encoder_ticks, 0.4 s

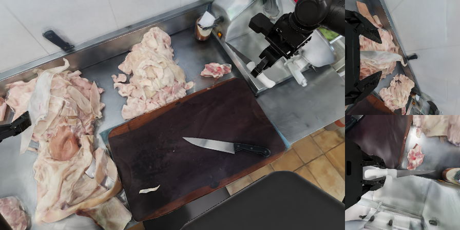R joints 92 -114 -87 -81 -98 77 -12, 432 -454 101, 8 -4 -100, 23 -97 6, 30. L joints -27 35 8 -97 -6 57 -64, 601 378 216, 68 -42 -60, -54 -84 -2, 95. Camera 173 46 807, 32 -15 -94, -42 -91 0
3092,754,1053,1122,936,2919,1917,30,1738,2449,2134,942,1984,2694,1323,95

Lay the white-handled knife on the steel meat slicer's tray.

3175,674,964,1302,1103,2960,2091,0,1738,2449,2134,942,1984,2694,1323,95
